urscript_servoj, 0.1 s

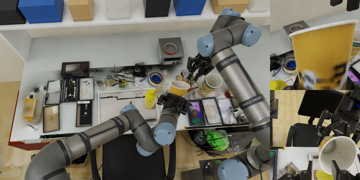R joints -73 -99 -76 -120 123 190, 424 -304 385, -51 41 -75, 13 90 41, 36. L joints -150 -114 -93 -16 116 -20, 367 -223 294, 71 -35 -61, -47 -88 -4, 70. Camera 5 8 1220, 41 -4 -91, -9 -100 0
servoj([-1.2674, -1.7215, -1.3338, -2.1001, 2.1457, 3.3184]) # right
rq_move(151) # right
servoj([-2.6206, -1.9899, -1.6282, -0.2771, 2.0260, -0.3459]) # left
rq_move(51) # left

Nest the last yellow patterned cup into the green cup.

servoj([-1.2553, -1.7069, -1.3751, -2.0670, 2.1504, 3.3308]) # right
servoj([-2.6206, -1.9899, -1.6282, -0.2762, 2.0260, -0.3457]) # left
rq_move(167) # left
